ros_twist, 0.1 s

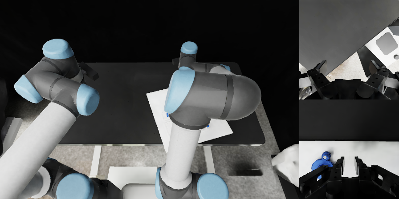R 589 -212 65, 0 0 -100, 29 -96 1, 22. L 326 253 288, -4 2 -100, -66 -75 1, 85. Camera -81 -32 942, 54 1 -84, 0 -100 -1

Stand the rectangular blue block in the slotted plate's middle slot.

right_twist: {linear: {x: 0.005, y: -0.250, z: 0.007}, angular: {x: -0.01, y: 0.00, z: 0.05}}
right_gripper: {position: 0.022}
left_twist: {linear: {x: 0.000, y: 0.000, z: 0.000}, angular: {x: 0.00, y: 0.00, z: 0.00}}
left_gripper: {position: 0.085}
